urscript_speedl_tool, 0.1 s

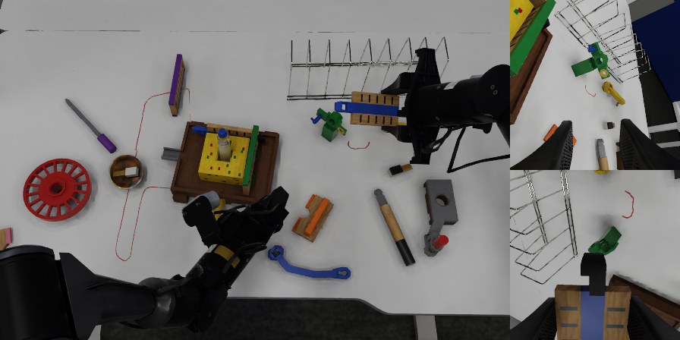R 211 657 403, -36 83 43, -5 44 -90, 49. L 24 729 281, 51 34 79, 54 -84 1, 33. Camera 853, -1 91 42, 100 1 0

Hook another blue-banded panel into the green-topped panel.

speedl(in_tool([-0.054, 0.067, 0.084, -0.30, -0.15, 0.31]), a=5) # right
rq_move(237) # right
speedl(in_tool([0.000, 0.000, 0.000, 0.00, 0.00, 0.00]), a=5) # left
rq_move(171) # left
